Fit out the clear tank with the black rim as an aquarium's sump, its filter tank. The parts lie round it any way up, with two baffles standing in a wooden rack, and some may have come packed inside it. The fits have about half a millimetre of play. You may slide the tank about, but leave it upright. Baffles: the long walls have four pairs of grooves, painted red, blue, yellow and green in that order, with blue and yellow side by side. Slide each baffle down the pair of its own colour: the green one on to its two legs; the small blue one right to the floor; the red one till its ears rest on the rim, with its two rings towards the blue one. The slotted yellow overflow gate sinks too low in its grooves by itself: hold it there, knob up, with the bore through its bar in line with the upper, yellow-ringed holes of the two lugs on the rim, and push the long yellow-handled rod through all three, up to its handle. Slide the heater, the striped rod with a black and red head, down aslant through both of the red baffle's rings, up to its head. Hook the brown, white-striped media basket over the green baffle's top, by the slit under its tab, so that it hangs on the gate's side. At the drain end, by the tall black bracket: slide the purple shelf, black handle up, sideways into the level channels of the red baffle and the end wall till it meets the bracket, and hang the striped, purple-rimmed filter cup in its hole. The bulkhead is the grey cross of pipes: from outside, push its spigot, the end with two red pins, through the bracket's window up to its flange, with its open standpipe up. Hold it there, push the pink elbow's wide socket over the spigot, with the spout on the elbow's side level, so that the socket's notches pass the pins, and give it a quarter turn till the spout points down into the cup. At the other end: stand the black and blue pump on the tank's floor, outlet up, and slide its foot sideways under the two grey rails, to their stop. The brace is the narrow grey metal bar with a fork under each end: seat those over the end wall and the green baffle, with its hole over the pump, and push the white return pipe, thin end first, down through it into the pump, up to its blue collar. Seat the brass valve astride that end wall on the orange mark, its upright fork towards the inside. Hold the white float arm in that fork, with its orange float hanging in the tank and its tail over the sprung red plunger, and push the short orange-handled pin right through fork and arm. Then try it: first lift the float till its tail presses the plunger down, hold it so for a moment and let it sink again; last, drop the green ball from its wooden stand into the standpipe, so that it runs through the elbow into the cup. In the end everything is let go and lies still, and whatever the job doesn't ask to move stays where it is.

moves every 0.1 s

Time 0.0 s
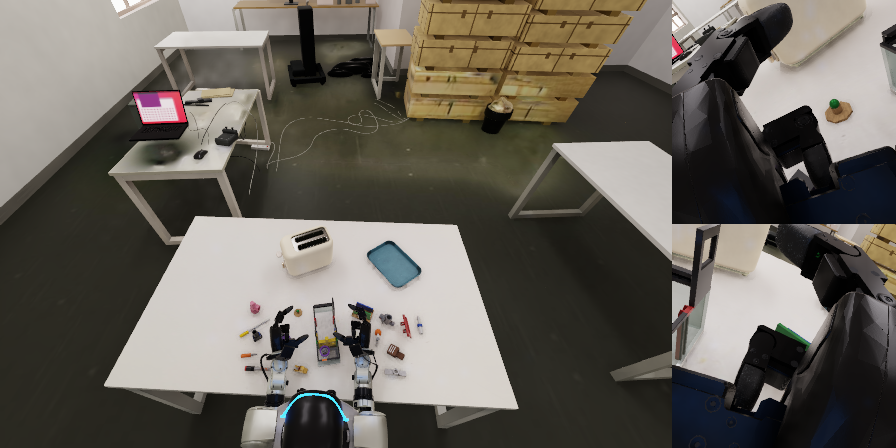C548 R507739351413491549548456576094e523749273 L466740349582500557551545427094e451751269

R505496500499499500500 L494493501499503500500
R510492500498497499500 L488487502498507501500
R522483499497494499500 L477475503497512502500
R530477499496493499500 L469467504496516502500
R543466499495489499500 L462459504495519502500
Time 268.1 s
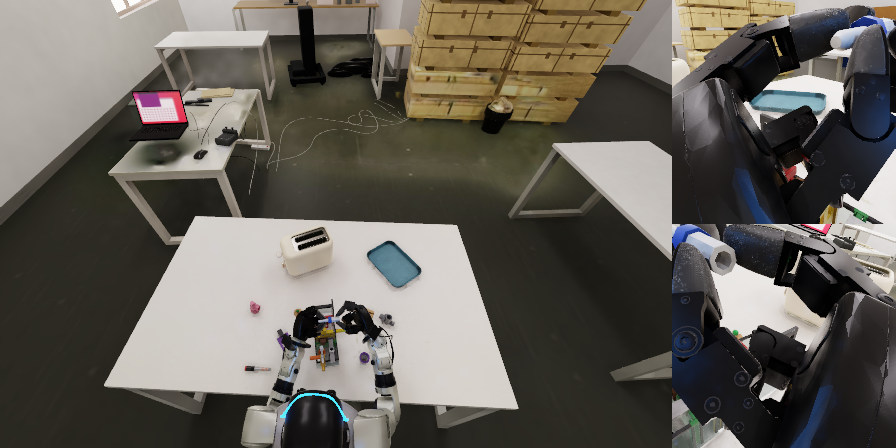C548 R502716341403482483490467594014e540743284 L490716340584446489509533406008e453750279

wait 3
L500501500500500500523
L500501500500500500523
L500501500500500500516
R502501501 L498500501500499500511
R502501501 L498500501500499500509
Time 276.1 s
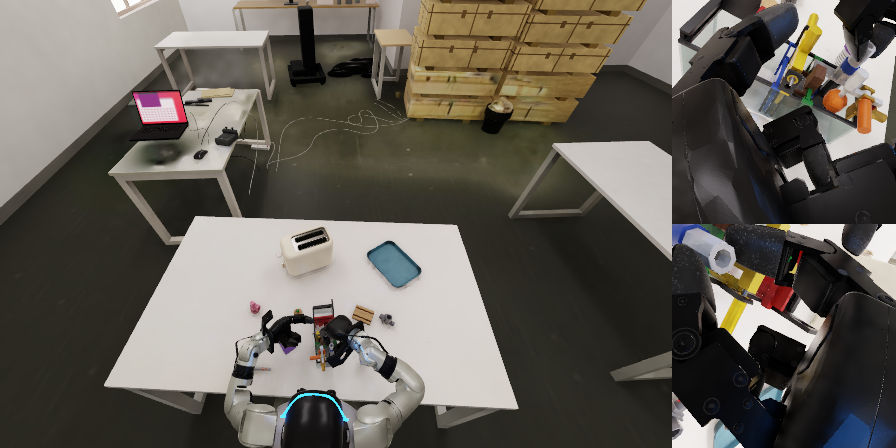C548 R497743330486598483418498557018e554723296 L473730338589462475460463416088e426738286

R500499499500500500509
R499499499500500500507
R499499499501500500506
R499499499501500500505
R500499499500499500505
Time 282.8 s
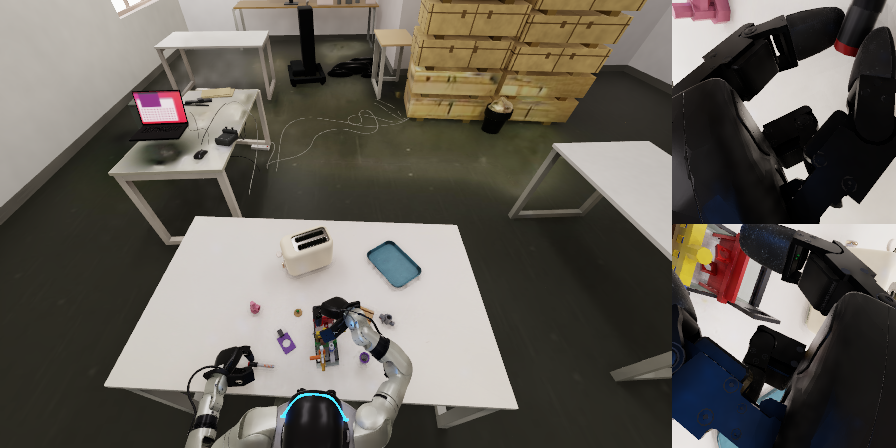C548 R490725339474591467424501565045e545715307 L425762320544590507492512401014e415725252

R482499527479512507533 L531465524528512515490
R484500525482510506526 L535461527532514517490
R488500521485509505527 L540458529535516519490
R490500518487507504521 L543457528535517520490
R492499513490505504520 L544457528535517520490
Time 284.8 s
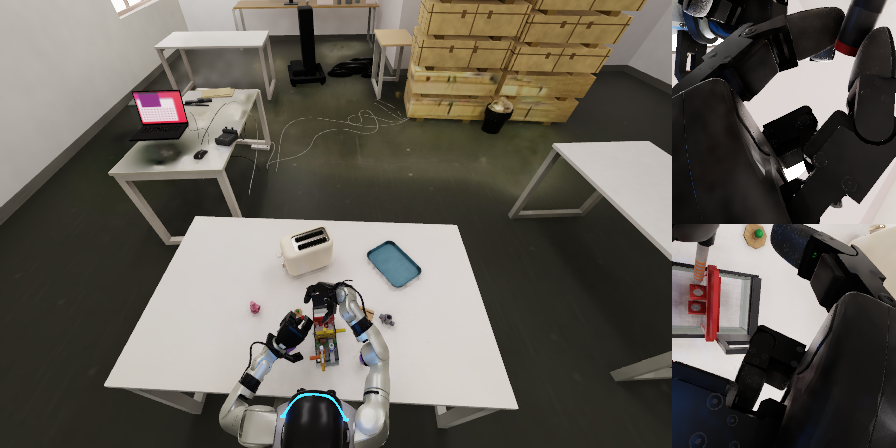C548 R482725352455572447436516575088e530710315 L471737350523542588418557494014e425739281

L504495501
L504494501502501498490
L504494500502501498490
L504494500502501498490
L504496500
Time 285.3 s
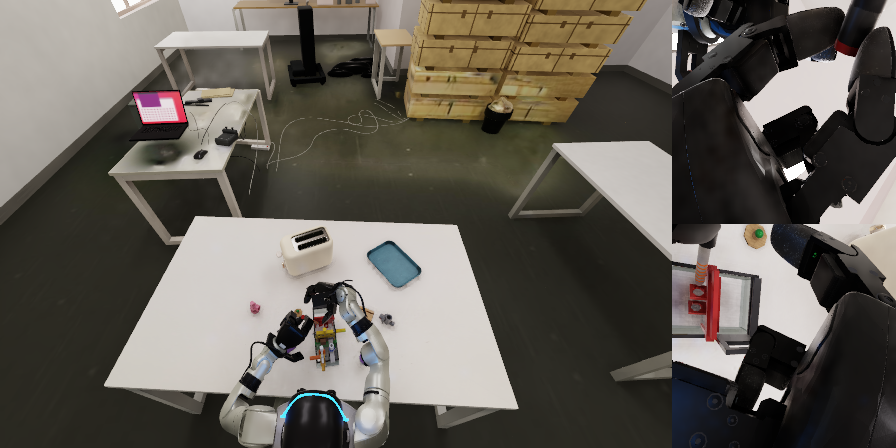C548 R482725352456572447436516575088e530710315 L472737351523541588418557495014e425739281

L503497500
L502498500
hold
hold
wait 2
L502502500
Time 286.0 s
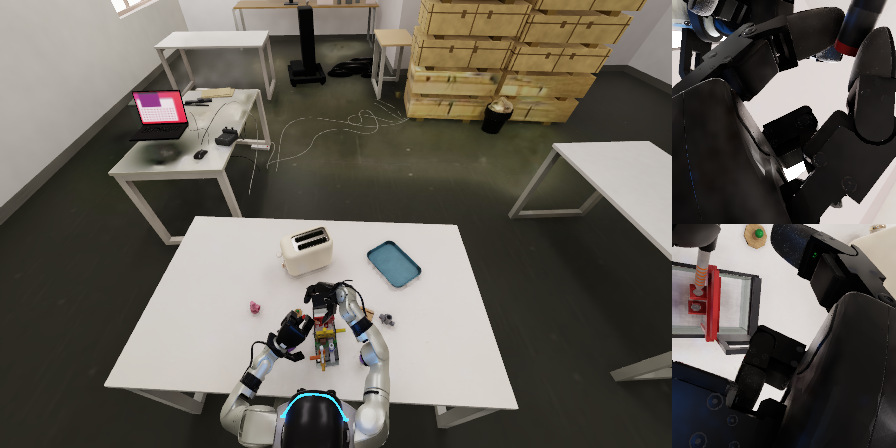C548 R482725352456572447436516575088e530710315 L473736351524540589419558496014e426739282

L504504499501500501490
L505505500
L503506501
L503507501
L503507501
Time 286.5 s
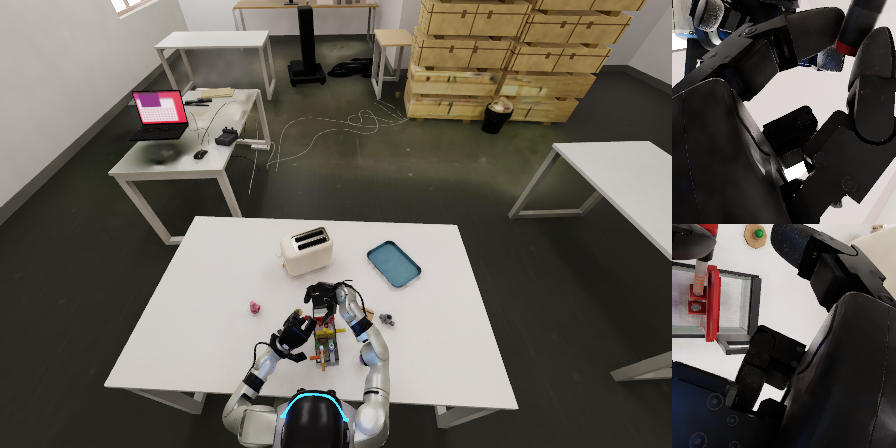C548 R482725352456572447436516575088e530710315 L474738351524539589418558497014e427740282

L502505501
L501503500
hold
hold
L504507501
L508513501
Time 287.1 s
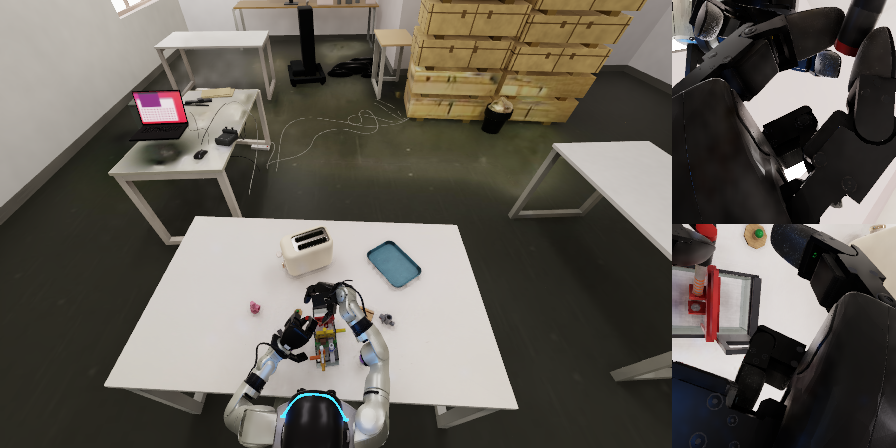C548 R482725352456572447436516575088e530710315 L476740351524539589418558497014e428741282

L507513501
L506511501500500500490
L506510501
L506510501
L505509500500500499490e500498504
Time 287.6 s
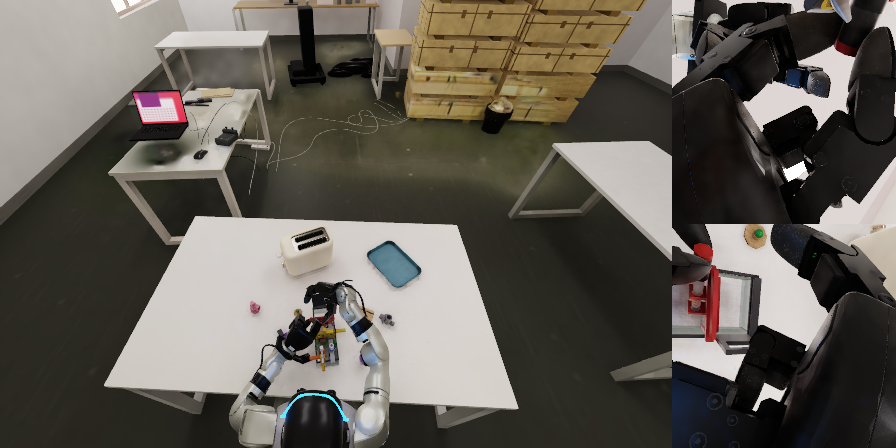C548 R482725352456572447436516575088e530710315 L478744351524538589419558497014e431743282

L504507500e498497505
L504507500
L504507500
L504507501
L503505500
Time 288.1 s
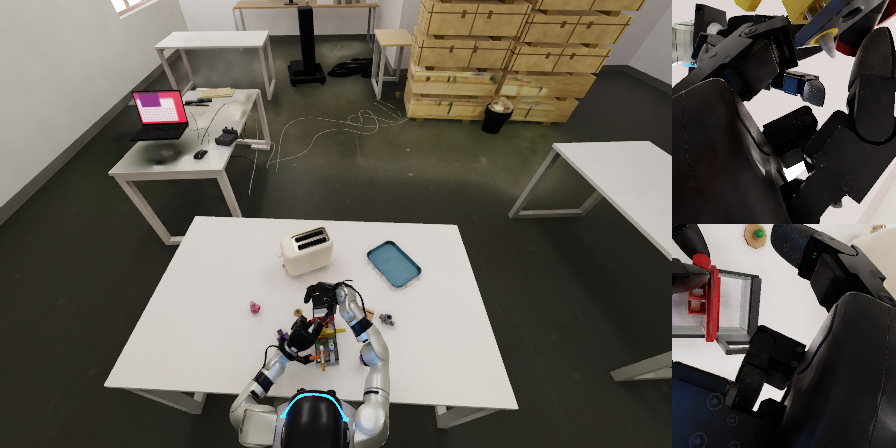C548 R482725352456572447436516575088e530710315 L480746351524538589419559496014e431743284

L501503500
hold
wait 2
L501501500500500500520
L501501500500500500520
L500501500500500500516
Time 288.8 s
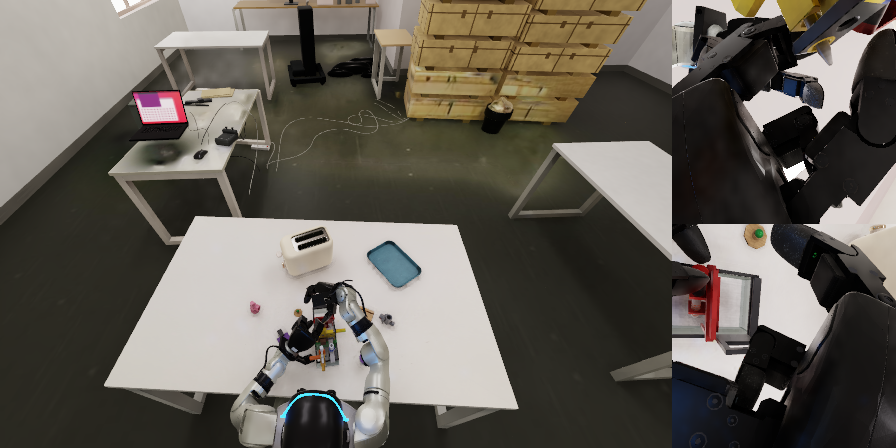C548 R482725352456572447436516575088e530710315 L480747351524538589420559497019e432743284

L500501500500500501511
L500500500500500501508
L500500500500500500507
L500500500500500500506
L500500500500500500506
L500500500500500500505
L500500500500500500505
L500500500500500500505
L500500500500500500505
L500500500500500500505
L500500500500500500505
R500493500 L498497497500500500505
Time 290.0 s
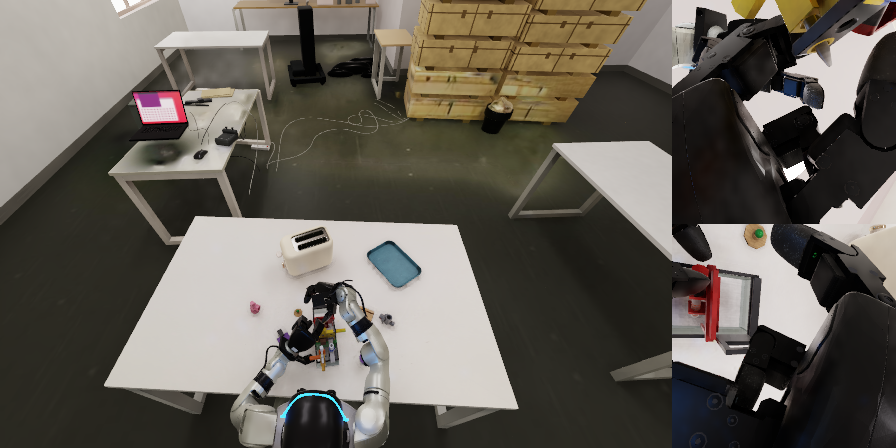C548 R481724352456572447436515575088e530710315 L480747351524538589419559497023e431743283

R501485500 L496494495500500500505
R501482499 L493490491500500500505
R502482500 L490488490499500500505
R502485500 L487491490491500499508
R502487501 L486494491483499499508
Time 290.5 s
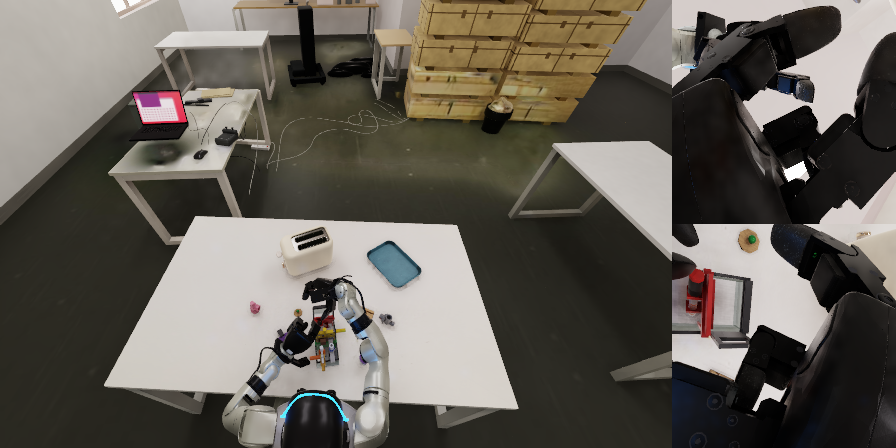C548 R481717352456573447435515575088e529706315 L476743348523543587418557494024e426740281

R502493501 L482501491471499499514e476479496
R503497501 L480505490463499499513e475475499
R502499500 L477511490458498499511
R502499500 L479514489458498498509
L477518490458498499507
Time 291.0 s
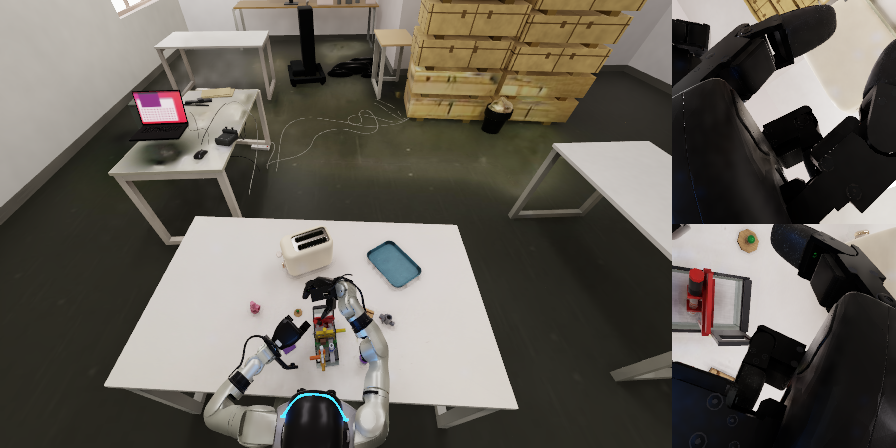C548 R481716352456573447436516575088e529705316 L467748344519583552417542463032e417730281

L475522491457497499506
L475523492460497499515
L477523493463497499514
L480521493469497499520
L482518494473497499517
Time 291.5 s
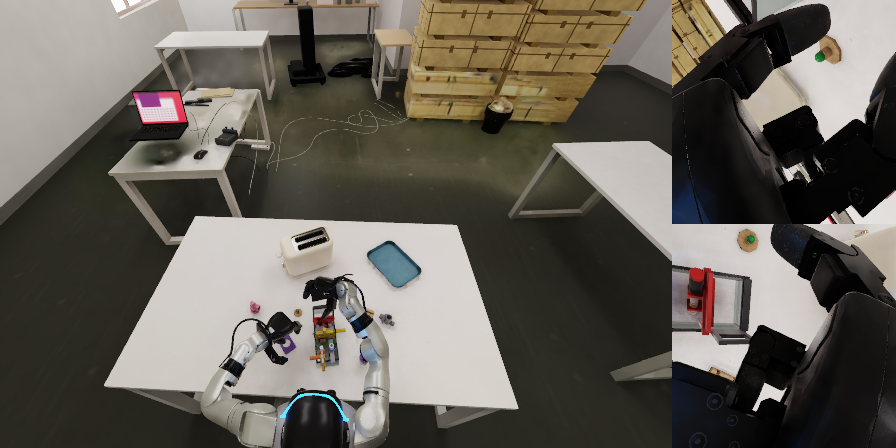C548 R482716352456572447436515575088e529705316 L458757341516599502418514444043e416724287

L485513496479497499518
L488509498484498499515
L492506498489498499513
L493503499492498499511
L495502500494499499510
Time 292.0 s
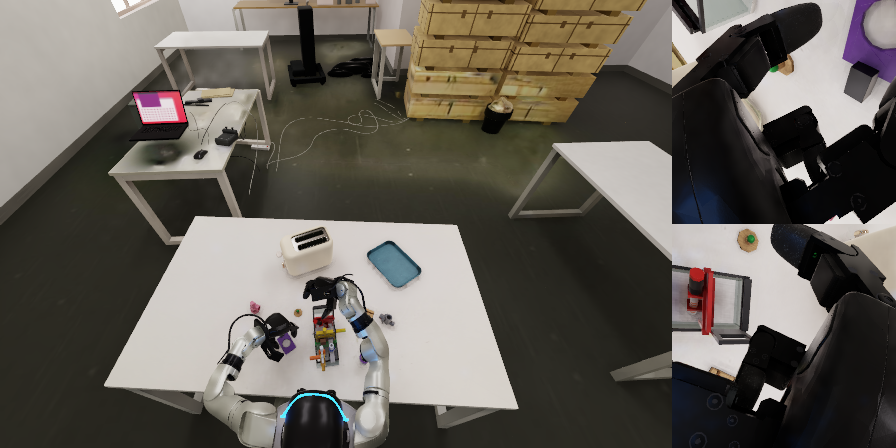C548 R482716352456572447436515575088e529705316 L454762339515597481419501441055e417724290

L495501502495499499509
L497500502497499498507
L497498502499498498506
L499497502500498498506
L499496503500498499505
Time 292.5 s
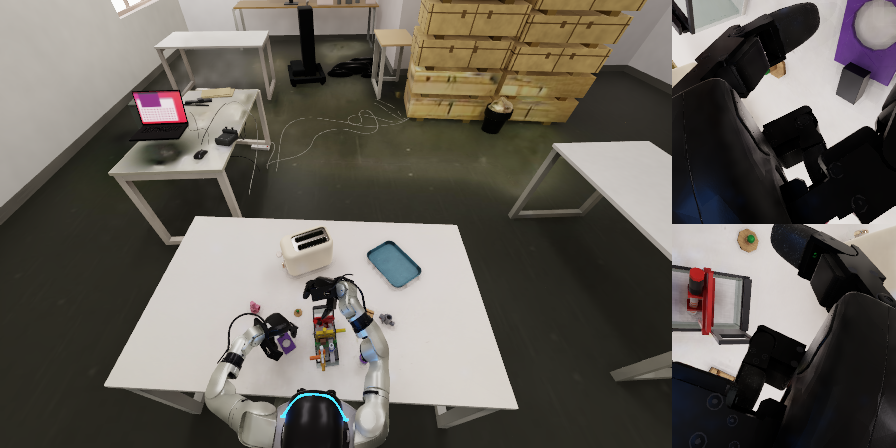C548 R482716352456572447436515575088e529705316 L453763339515596477419499441059e417724291

L498496502500499499505
L499497502500499499505
L499497503501499499505
L498497503501499499505
L499498502
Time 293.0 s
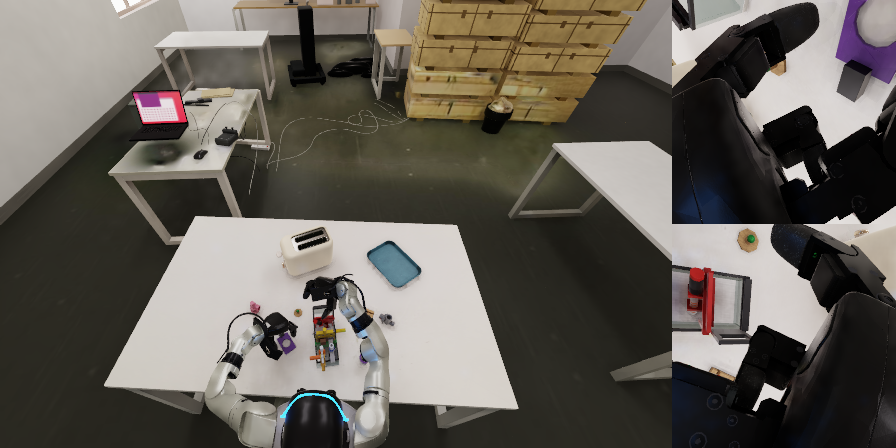C548 R482716352456572447436515575088e529705316 L453762339516596477420499441059e417724291

hold
hold
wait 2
L500505499
L501510499
L501513498500499501500
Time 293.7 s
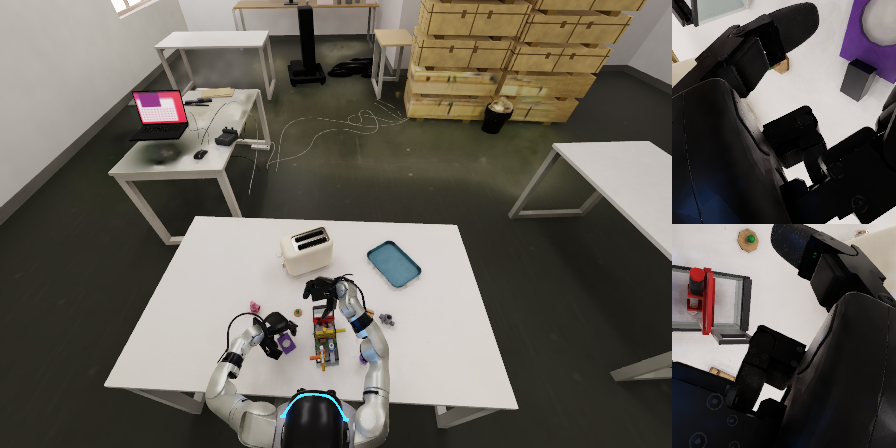C548 R482716352456572447436515575088e529705316 L453763340517596479420501440059e418724291

L501515496
L501514497
L502512497
L500511497
L500509496
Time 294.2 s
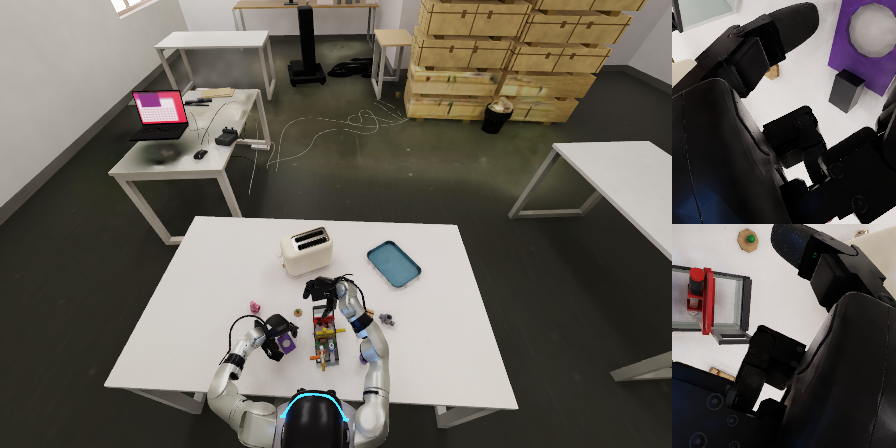C548 R482716352456572447436515575088e529705316 L453766340517596479421501439059e418726291

L501509496
L501507496
L500506497
L500506497499501501490
L500507497499501501490
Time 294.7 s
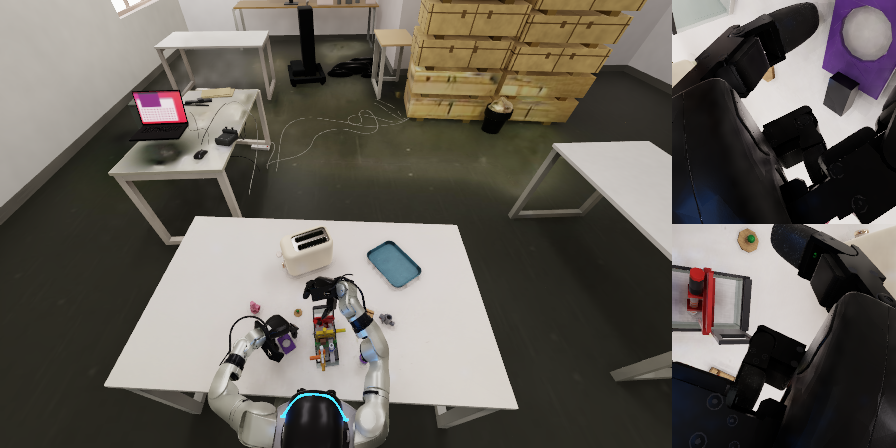C548 R482716352456572447436515575088e529705316 L453768340517596479420501439058e419726291

L501506497499501501460
L501504497499501501460
L501504497499500501460
L501504497499501500464
L501504497499501500464
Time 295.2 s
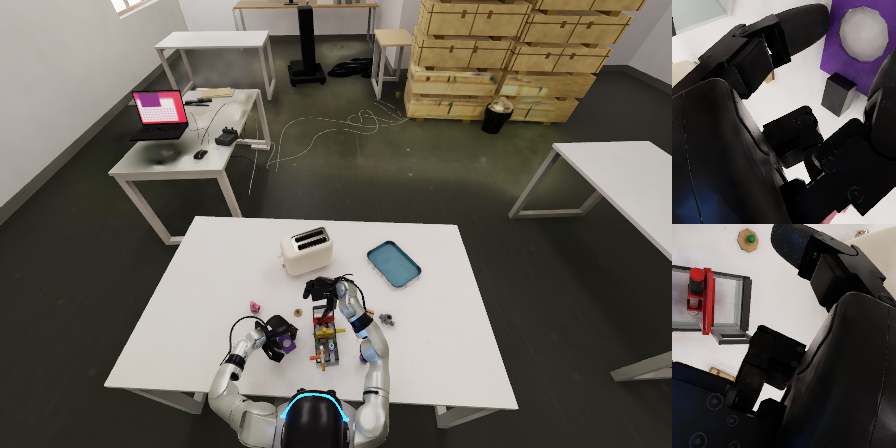C548 R482716352456572447436515575088e529705316 L453768340517596480420501439039e419726291

L500504497498501501464
L500503497
L500503497
L500503497
L500503498
L500503498
L500502498
L500502498
L500502498
L500502498
L500502498
L500502498
L500502498
L500502498
L500503498
L500502498
L500502498
L500502498
L500502498499500500514
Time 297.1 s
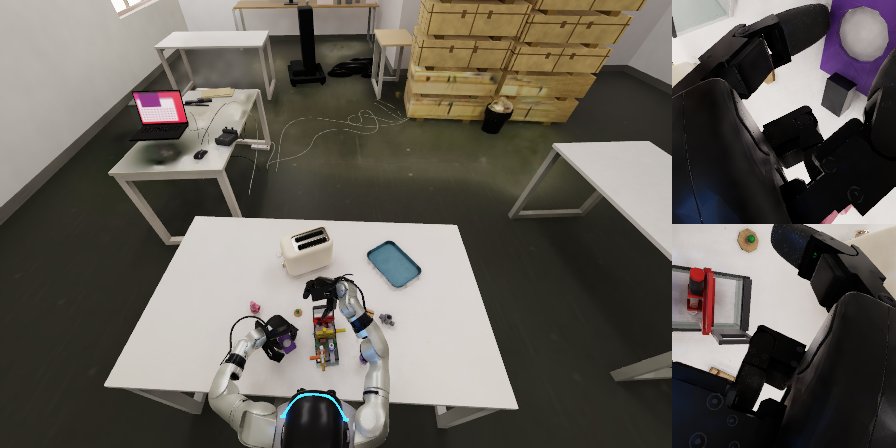C548 R482716352456572447436515575088e529705316 L454768340517596479420501440039e419726291

L500502498
L500502498499500500518
L500501498499500500513
L498495499500499500520
L498489500500500500519
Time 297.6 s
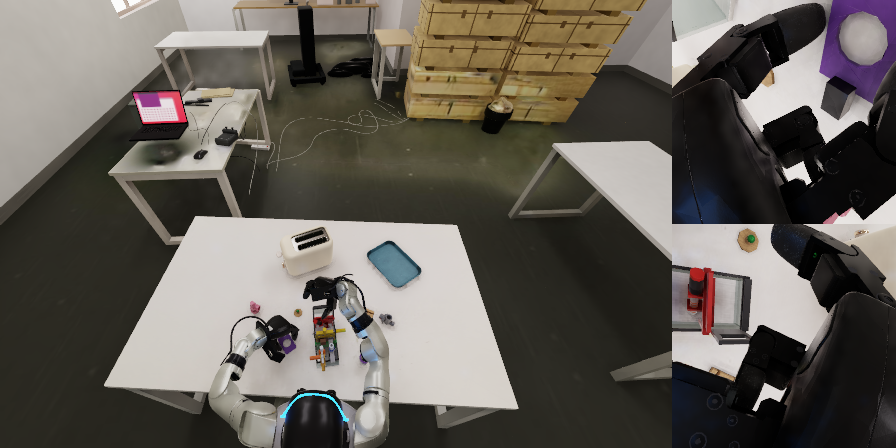C548 R482716352456572447436515575088e529705316 L454768339516596478420499440049e419726291

L497481501500499500516
L498474505501499499511
L500476507503499497508
L500483507503499497506
L500488507504499497506
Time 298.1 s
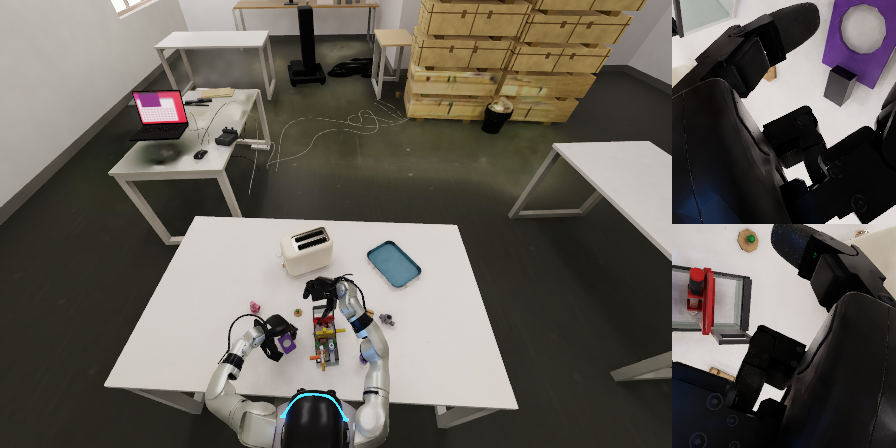C548 R482716352456572447436515575088e529705316 L453764338514596475420496440058e417724290

L500490507504499498505
L500490507504499498505
L500490507504499498505
L501492506503499498505
L501495504502499499505
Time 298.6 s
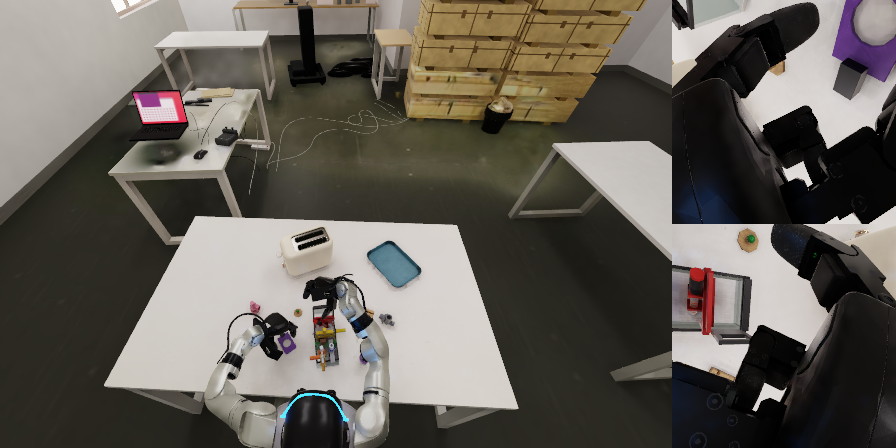C548 R482716352456572447436515575088e529705316 L453762339516596477420499440059e417724291

L500497502501500500505
hold
hold
hold
hold
L501506500500500501496
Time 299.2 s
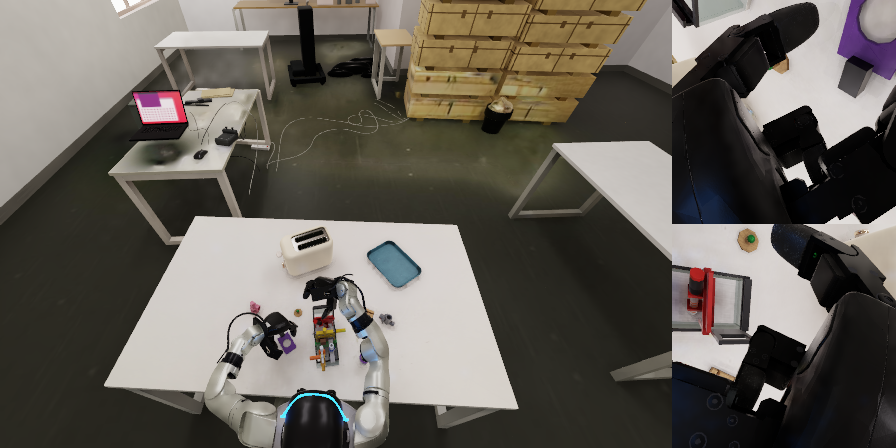C548 R482716352456572447436515575088e529705316 L453761339516596478420500440059e417724291

L502511499
L503514499500501503500
L502514498
L501513497
L501512498
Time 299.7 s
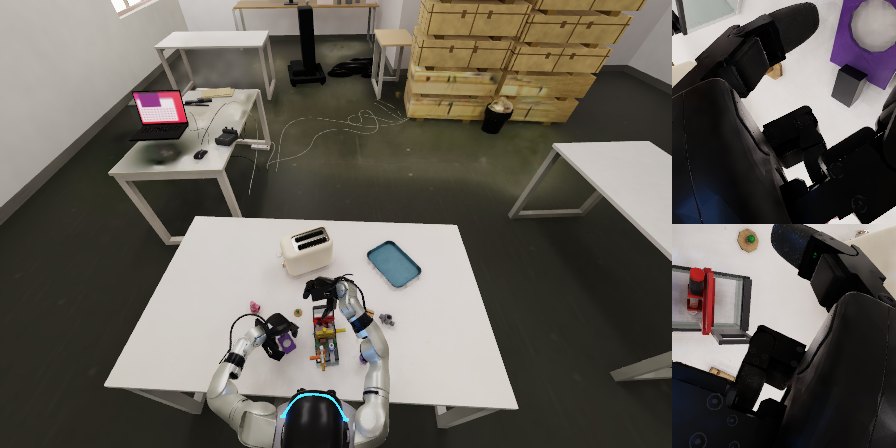C548 R482716352456572447436515575088e529705316 L454765340514597479420499440059e418725291

L501510497
L501510496
L501509496
L501508497
L501506497
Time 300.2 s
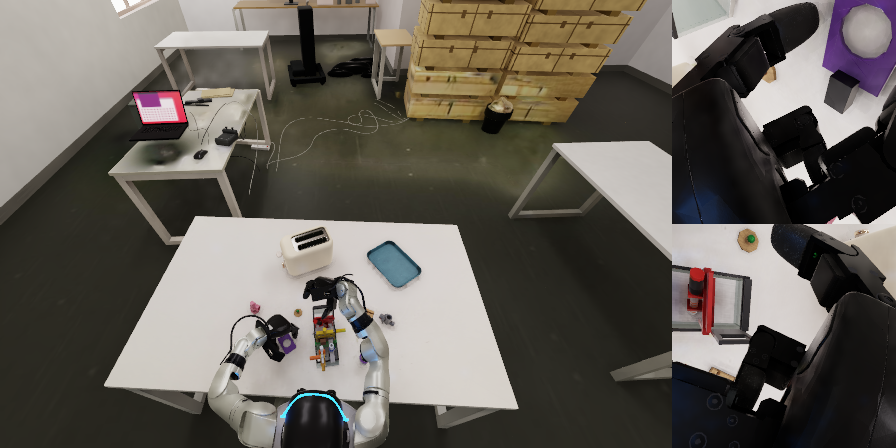C548 R482716352456572447436515575088e529705316 L454767339514597479420498440059e419726291

L501505497499501500490
L502505497499501500490
L501505497499501500460
L502505497499501501460
L501504498499500501460
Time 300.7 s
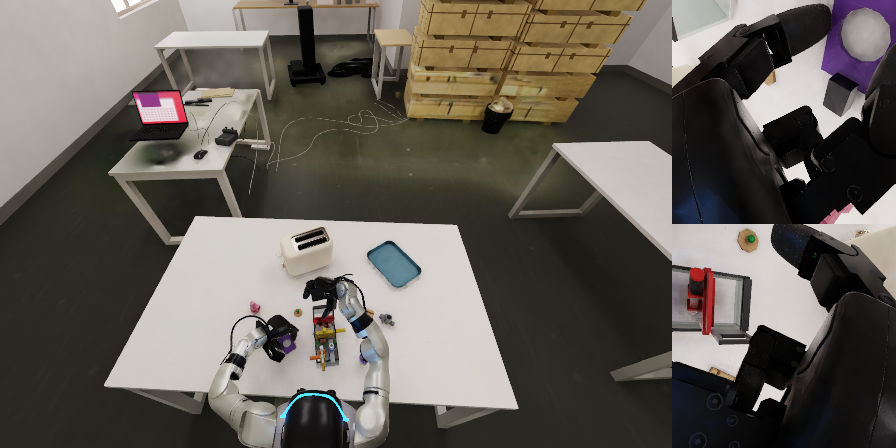C548 R482716352456572447436515575088e529705316 L454768339515597479420499440037e419726291

L500504498499500501467
L500504498499500501468
L500504498499500501468
L500502498499500500482
hold
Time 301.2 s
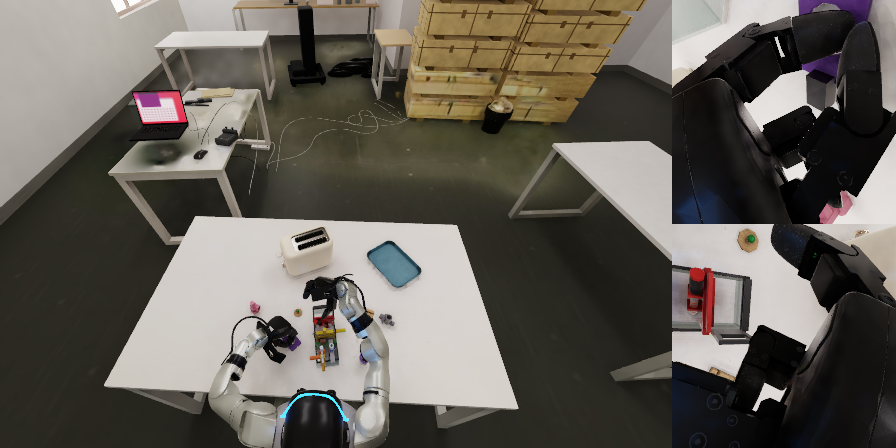C548 R482716352456572447436515575088e529705316 L454769339513597478420497440000e419726291

hold
hold
hold
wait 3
L499491502500499499514
L498484503499498499505
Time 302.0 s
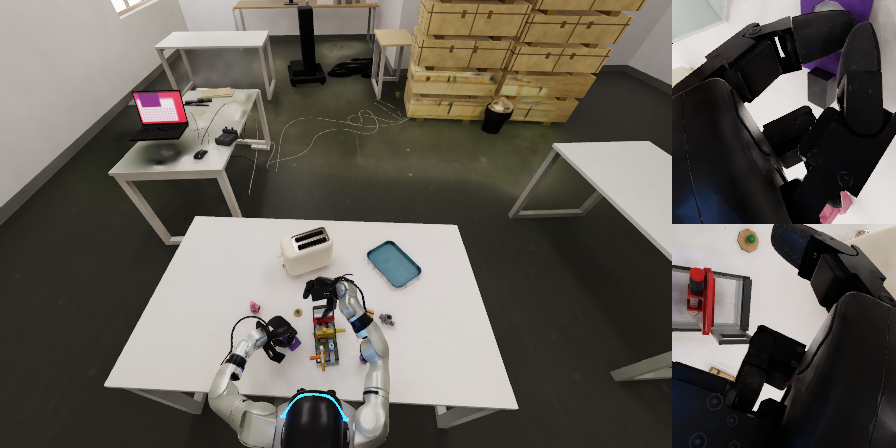C548 R482716352456572447436515575088e529705316 L453768339514596477420497440000e419726291

L496481508498495497514
L495482514497492494515
L493485517495490493527
L491487518494489492523
L492489519494488491518
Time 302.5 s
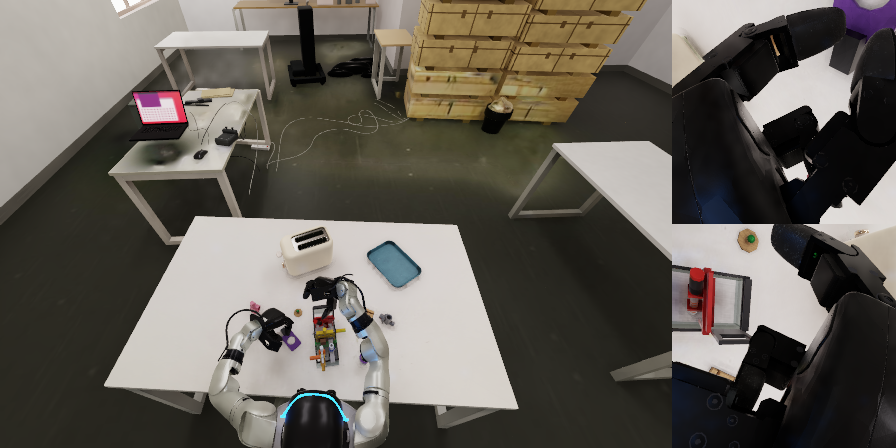C548 R482716352456572447436515575088e529705316 L451761345525593473428499430017e419724294

L490491520493487491513
L491496517494489492510
L492500514495491494508
L495502508497495496507
L498502505499497498507
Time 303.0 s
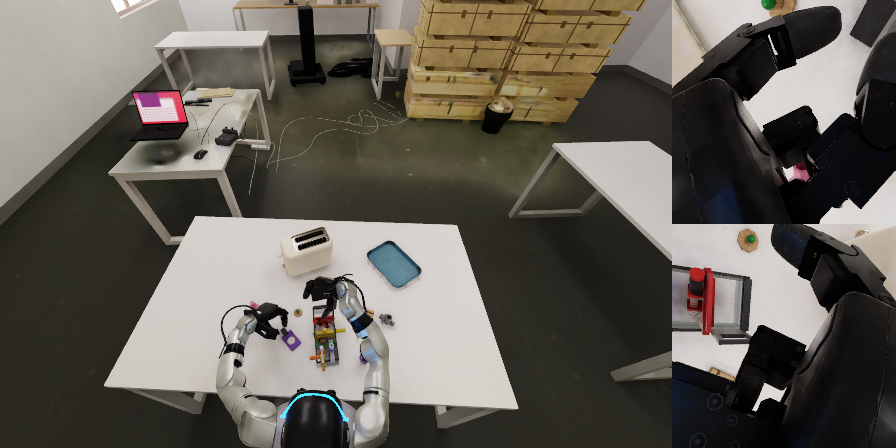C548 R482716352456572447436515575088e529705316 L447760350537588470438499421023e423724298

L500502503500499499508
L501502504500500499507
L500502504500499499508
L500502503500499500507
L500503503500500500507
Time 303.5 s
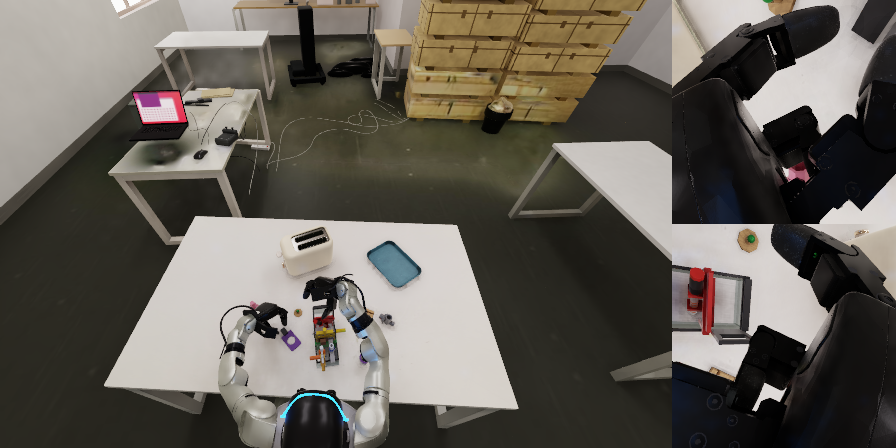C548 R482716352456572447436515575088e529705316 L447761352540587471441500420026e424724300

L501504503499500500507
L500503502499500500506
L501501500500500501506
L502500500500501501506
L502500500501501501505
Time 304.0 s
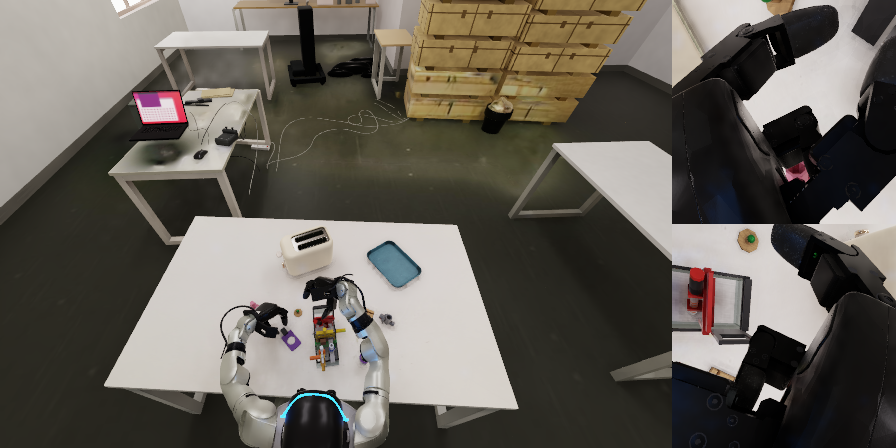C548 R482716352456572447436515575088e529705316 L447762352541586470441500419028e425724301

L500500501500501501505
L501500501500501501505
L500501500500501501505
L501501499500501500505
L501500500500501500505
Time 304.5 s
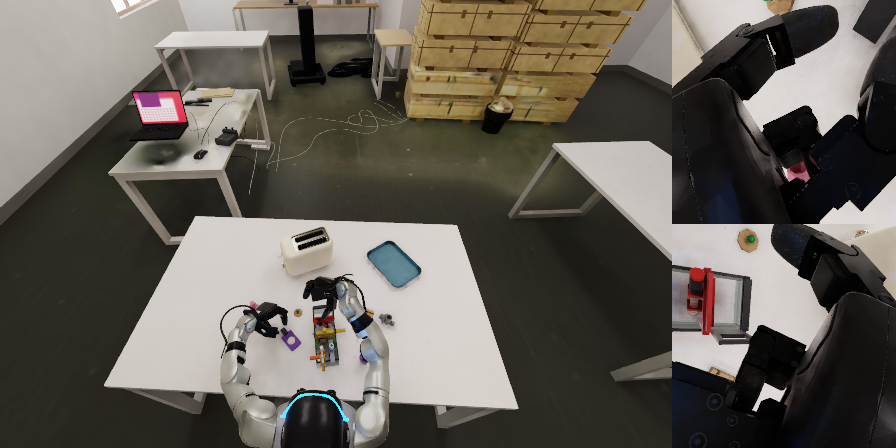C548 R482716352455572447436515575088e529705316 L447762352540587470441500420028e425724301

L501500500500500500505
L500500500500500500505
L500500500500500500505
L499500500500499500505
L499500500500500500505
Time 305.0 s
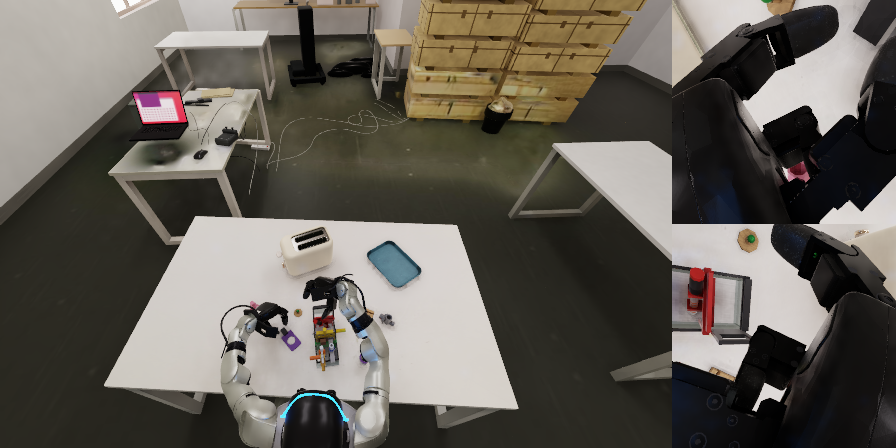C548 R482716352455572447436515575088e529705316 L447762352540587470440500420028e425724301

L500500500500500500505
L500505499
L503509499
L503511499
L503512498
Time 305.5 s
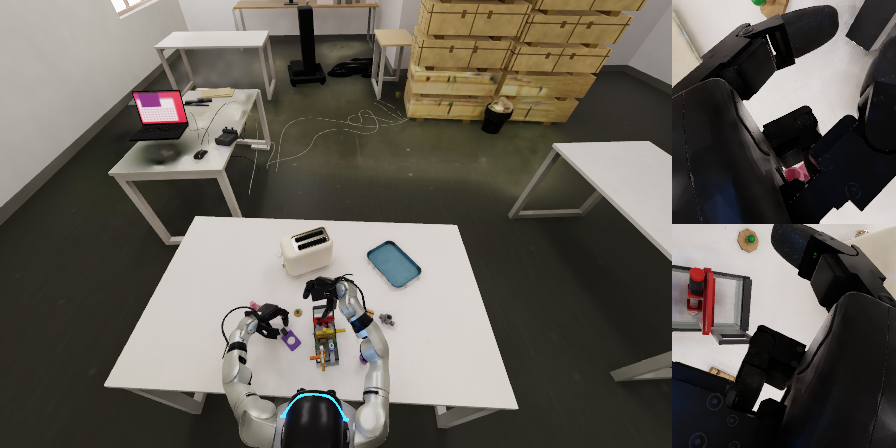C548 R482716352455572447436515575088e529705316 L448765352540587470441500420028e426725301

L502509498
L503508499
L503508499
L503509498
L502504499
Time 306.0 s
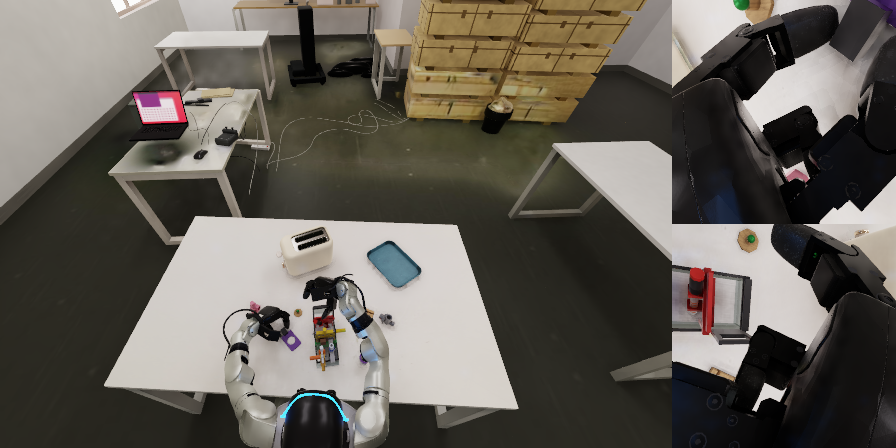C548 R482716352455572447436515575088e529705316 L448768351540587470441500419028e428726302

hold
L501501500500501500470
L501501500500501500470
L500501500500500500481
L501501500500500500487
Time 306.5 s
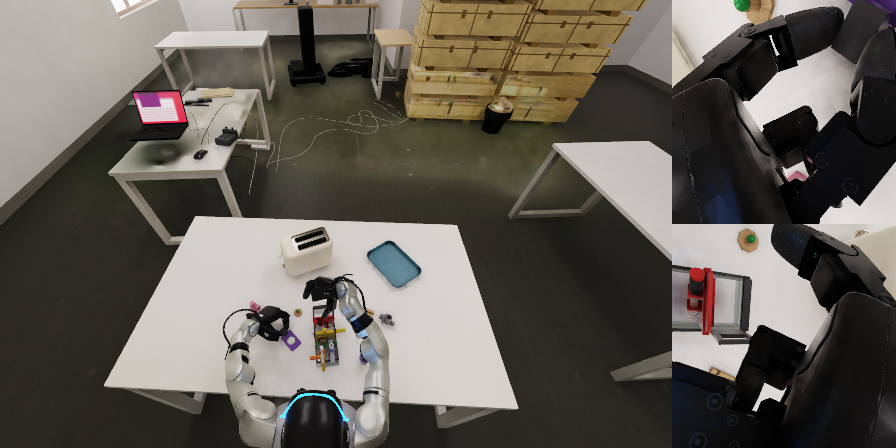C548 R482716352455572447436515575088e529705316 L449768351540587470440500420017e428726302

L501501500500501500487
L500501500500500500487
hold
hold
hold
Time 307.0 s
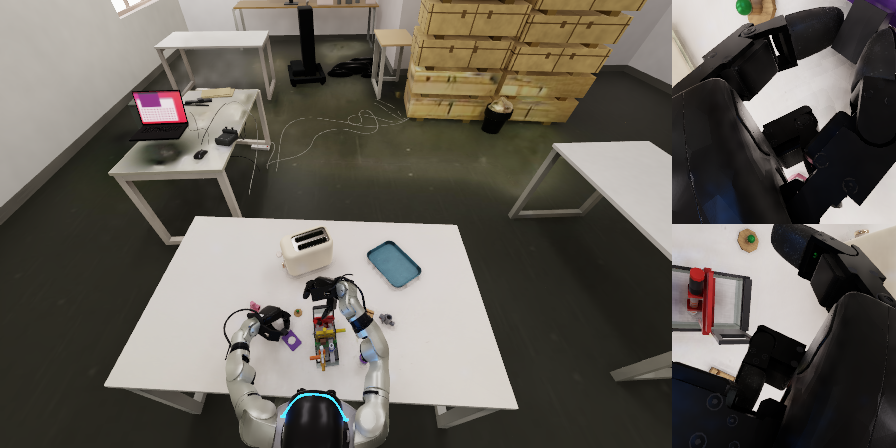C548 R482716352455572447436515575088e530706315 L449768351540587470440500420017e428726302

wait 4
R508505500500502500500 L499498499
R515509500499503501500 L500495499
R526514499499505502500 L502492500
R533517500499506502500 L503489502500499499490
R543521500500508503500 L503487504502496498490
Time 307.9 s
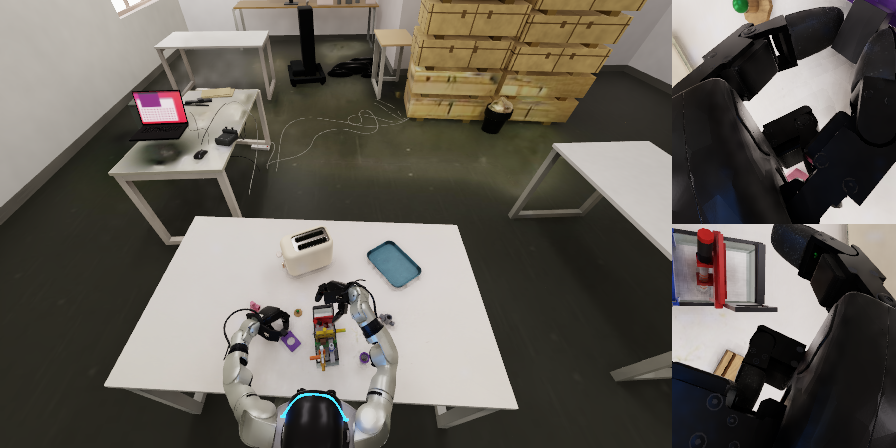C548 R493723352451570449442518580088e538711312 L448767351539587469441498419017e426726300

R547523499500508503500 L503487505502494498490
R541521499501507503500 L504487506502493498490
R532518500501505503500 L505487507502492498490
R521519500501504503500 L505487507502490499490
R517521501501504503500 L504487507502488499490
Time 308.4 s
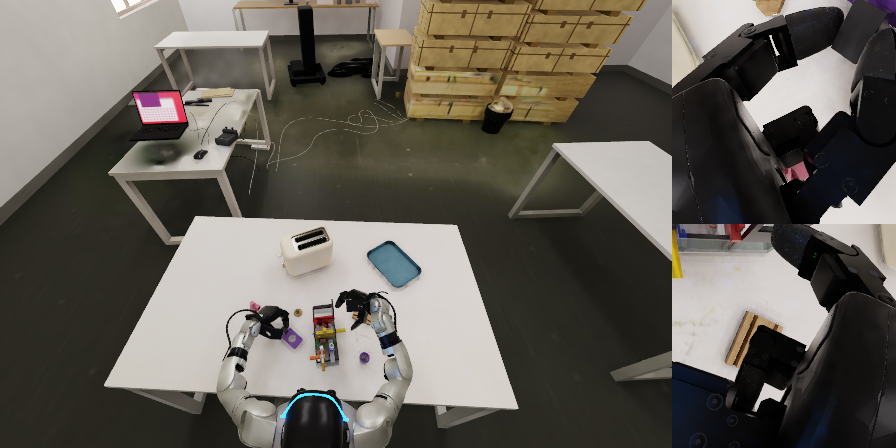C548 R508734351444568453450517585088e547719305 L449765351542587474451498413017e423727296

R510525502501504502500 L505484509502484499490
R505528502501504502500 L505483510502481499490
R500529502500504501500 L504482510503479499490
R497529502 L504482510503479499490
R496525502501502500500 L503482510503479500490
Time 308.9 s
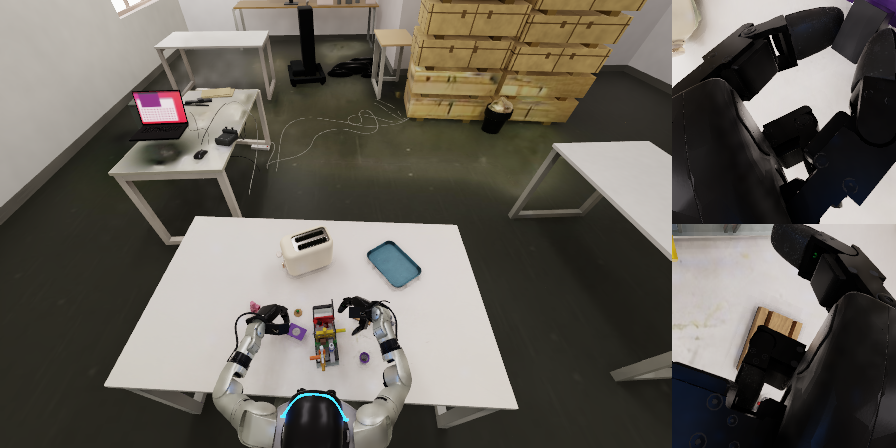C548 R510746352440566456454516587088e547724302 L451761354547587487477498403017e421728292

R497524501500502500500 L502482510502479500490
R497515500 L503484508502479500490
R499507500 L502485509502480500490
R500503500 L502484509503480501490
R499502499 L501483510503480501490
